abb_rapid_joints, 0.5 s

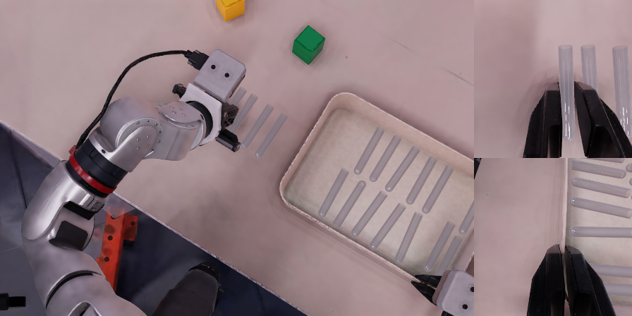R joints -25 -64 24 -2 25 0 70, 246 -128 43, 5 76 -65, 99 4 13, 4. L joints -29 50 -6 -3 -82 67 29, 337 204 13, 58 -13 -81, -7 -99 10, 12. Camera 70 41 922, 22 13 -97, 49 -87 0
T_ROB_R: MoveAbsJ [-24.8,-64.3,24.5,-2.2,25.0,0.1,69.9], vmax, fine, tool0;
T_ROB_R: g_MoveTo 3.8;
T_ROB_L: MoveAbsJ [-29.0,50.3,-5.7,-2.9,-81.8,66.9,29.3], vmax, fine, tool0;
T_ROB_L: g_MoveTo 12.3;

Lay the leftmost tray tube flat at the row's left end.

T_ROB_R: g_MoveTo 0.0;
T_ROB_L: MoveAbsJ [-29.3,50.3,-5.5,-2.4,-83.1,67.9,30.9], vmax, fine, tool0;
T_ROB_L: g_MoveTo 15.2;
